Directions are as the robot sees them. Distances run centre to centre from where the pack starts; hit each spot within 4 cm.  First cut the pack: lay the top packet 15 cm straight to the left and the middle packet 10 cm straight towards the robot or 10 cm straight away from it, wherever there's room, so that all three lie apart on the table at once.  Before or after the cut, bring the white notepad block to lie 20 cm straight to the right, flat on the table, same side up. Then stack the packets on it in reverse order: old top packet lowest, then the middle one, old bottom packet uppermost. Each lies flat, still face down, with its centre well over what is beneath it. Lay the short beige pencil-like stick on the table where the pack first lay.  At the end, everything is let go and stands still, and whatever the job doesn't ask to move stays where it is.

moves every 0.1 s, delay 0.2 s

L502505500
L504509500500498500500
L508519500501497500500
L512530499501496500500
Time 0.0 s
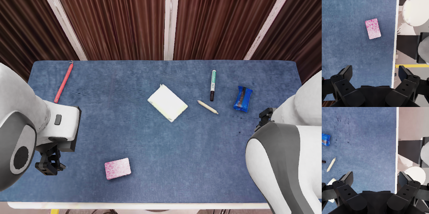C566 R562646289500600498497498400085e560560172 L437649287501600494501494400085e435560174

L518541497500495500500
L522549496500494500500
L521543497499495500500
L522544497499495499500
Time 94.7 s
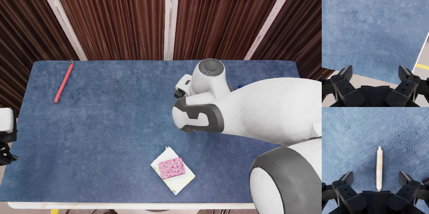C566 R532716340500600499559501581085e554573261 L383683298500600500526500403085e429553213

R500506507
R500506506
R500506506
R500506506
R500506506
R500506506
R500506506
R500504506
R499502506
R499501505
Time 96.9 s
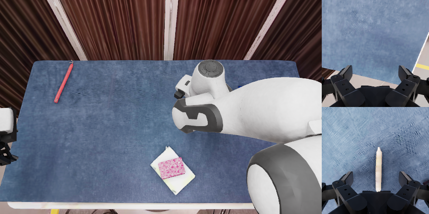C566 R532718341500600500559500581085e554574262 L383683298500600500526500403085e429553213

R500500503500500500460
R500500503500500500460
R500500502500500500460
R500500502500500500460
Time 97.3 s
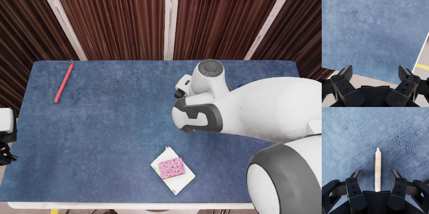C566 R532718341500600500559500581055e554574262 L383683298500600500526500403085e429553213

R500500502500500500472
R500500502500500500486
R500500502500500500489
R500500502500500500489
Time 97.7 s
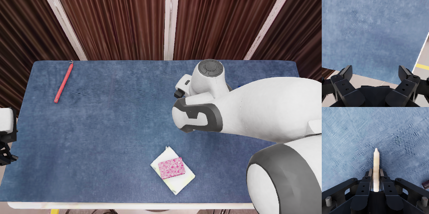C566 R532718342500600500559500581011e554574262 L383683298500600500526500403085e429553213

R500501501500500500489
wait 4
R500495500
R500490500
R498480498
R495470495
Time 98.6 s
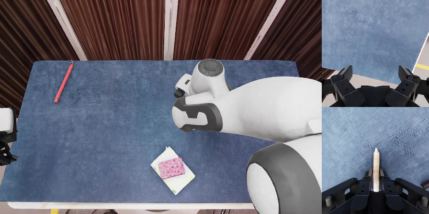C566 R532718342500600500559500581011e554574262 L383683298500600500526500403085e429553213

R484461484
R474454473
R465459464
R462467456
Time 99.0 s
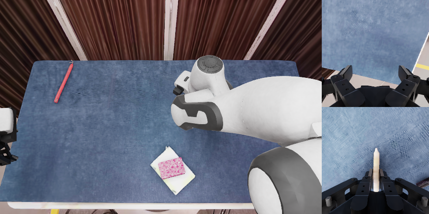C566 R531714344500600501559499581011e553573261 L383683298500600500526500403085e429553213

R464476452
R467484452
R468488453
R470490455
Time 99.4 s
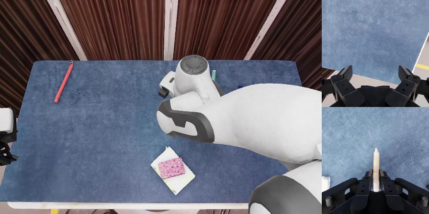C566 R517706336500600502559499581011e550567253 L383683298500600500526500403085e429553213

R469491456
R469491457
R469490458
R469490459
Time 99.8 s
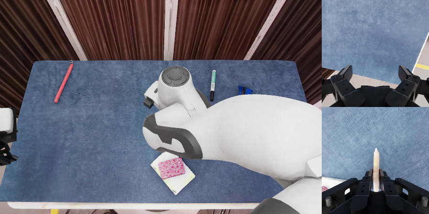C566 R507705327500600500559500581011e547565250 L383683298500600500526500403085e429553213

R469490460
R470491461
R471491461
R471492461
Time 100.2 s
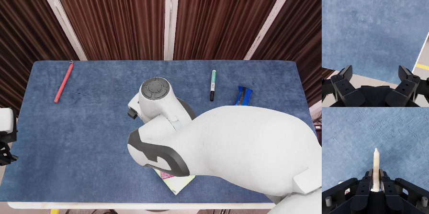C566 R493705316500600499559501581011e543564247 L383683298500600500526500403085e429553213

R472492462
R472492462
R471492462
R472493463
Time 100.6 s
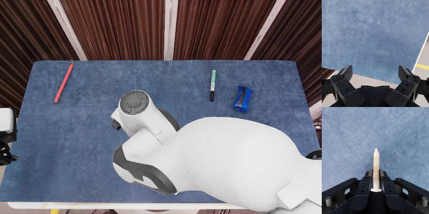C566 R481705307500600499559501581011e540564244 L383683298500600500526500403085e429553213

R472497464
R472501465
R475503469
R478511473
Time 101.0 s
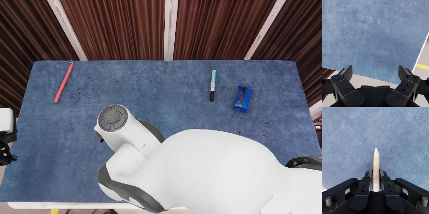C566 R471705298500600500559500581011e537564242 L383683298500600500526500403085e429553213

R481517477
R485520482
R490521488
R493519494
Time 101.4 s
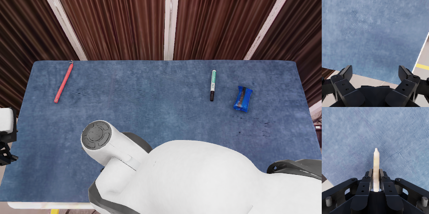C566 R463707289500600501559499581011e533565242 L383683298500600500526500403085e429553213

R495517498
R497512500
R498510500
R499508500
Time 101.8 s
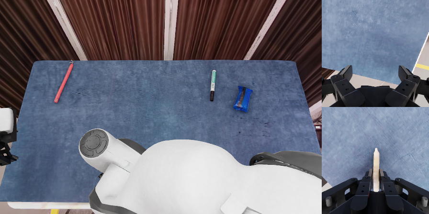C566 R461712286500600500559500581011e530568244 L383683298500600500526500403085e429553213

R499508500
R499506500
R499505500
R500505500
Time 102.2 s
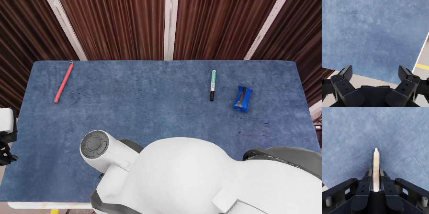C566 R460715286500600500559500581011e529569246 L383683298500600500526500403085e429553213

R500504500
R500504500
R500502500
hold
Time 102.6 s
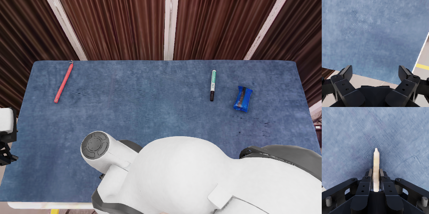C566 R460717286500600500559500581011e528570247 L383683298500600500526500403085e429553213

hold
hold
R500500500500500500527
R500500500500500500527
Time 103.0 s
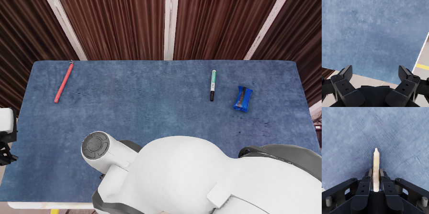C566 R460718286500600500559500581011e527570247 L383683298500600500526500403085e429553213

R500500500500500500527
R500500500500500500517
R500500500500500500506
hold
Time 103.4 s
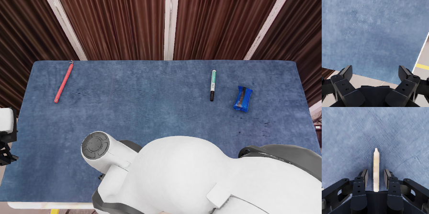C566 R460718286500600500559500581035e527570247 L383683298500600500526500403085e429553213

hold
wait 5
R500495500500500500540
R500490500500500500540
R500479500500500500540
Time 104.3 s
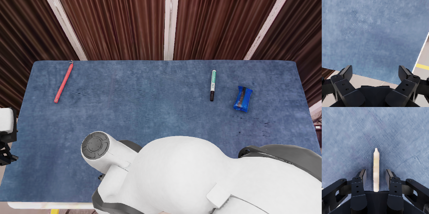C566 R460718286500600500559500581039e527570247 L383683298500600500526500403085e429553213

R501469499500500500534
R503459497499500499522
R505452496499500499512
R507449494
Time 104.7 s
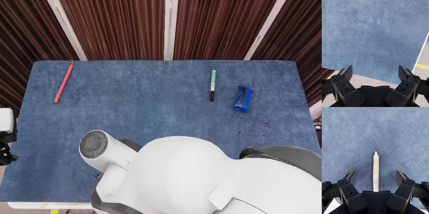C566 R459715288499600501559499581079e528569246 L383683298500600500526500403085e429553213

R508449493
R510451492497500499500
R511452491497500499500
R511458490497499499500
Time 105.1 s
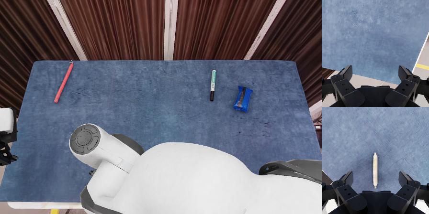C566 R457703289499600503559498581085e533564240 L383683298500600500526500403085e429553213

R511463490497499499500
R510472489496499500500
R510479489496499500500
R509486489496499500500
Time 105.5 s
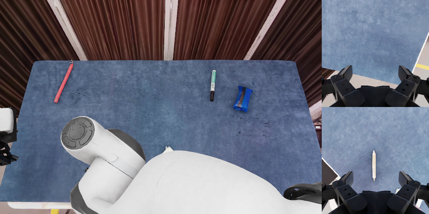C566 R458693289500600503559497580085e536561234 L383683298500600500526500403085e429553213

R509491489496499500500
R509493489496499500500
R509493489496499500500
R509493489496499500500
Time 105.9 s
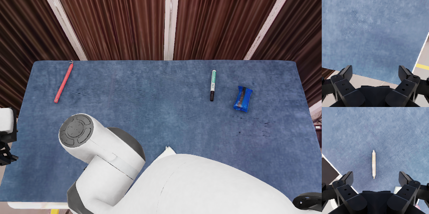C566 R458689289500600503559497580085e538560232 L383683298500600500526500403085e429553213

R508493488496499499500
R508493490
R507494491
R506495492
R506495492
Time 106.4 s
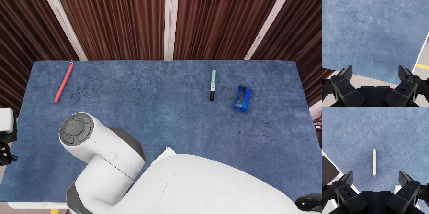C566 R459689288500600502559498581085e538559232 L383683298500600500526500403085e429553213

R506495492
R506495492
R506495492
R506495492
R506495494
R505496495
R504498497
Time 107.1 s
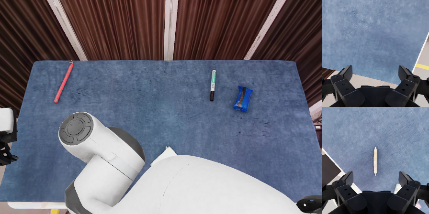C566 R459688287501600500559499581085e538559231 L383683298500600500526500403085e429553213

R503500497
R502501498
R502501498
R502501498
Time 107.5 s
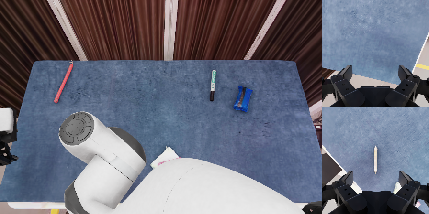C566 R460687287501600500559500581085e539558230 L383683298500600500526500403085e429553213

R502501498
R502501499
R502501499
R501501499
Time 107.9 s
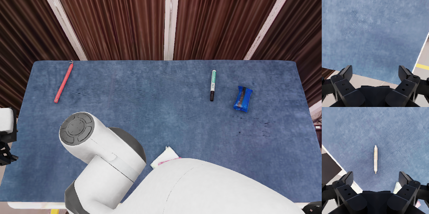C566 R460687287501600500559500581085e539558230 L383683298500600500526500403085e429553213

R501501499
R501501498
R501501498
R501501498
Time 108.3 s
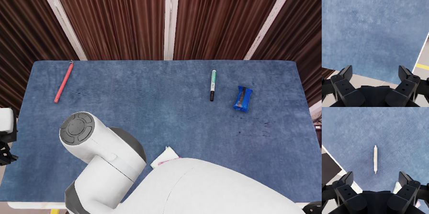C566 R460687287501600500559500581085e539558230 L383683298500600500526500403085e429553213

R501501499
R501501499
hold
hold
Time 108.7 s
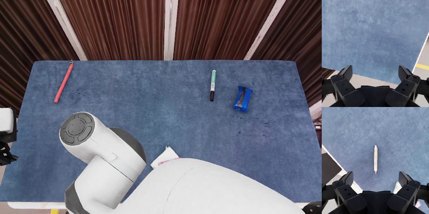C566 R460687287501600500559500581085e539558230 L383683298500600500526500403085e429553213

done
